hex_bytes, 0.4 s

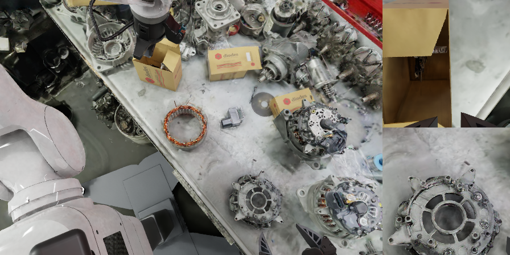R 201 581 -80, -14 77 62, 98 0 22, 80. L -109 558 373, -16 98 7, -34 1 -94, 25. Camera 762, 0 96 28, 100 0 0

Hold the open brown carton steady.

8DF7A48B88008008000008297EE919800800800B24
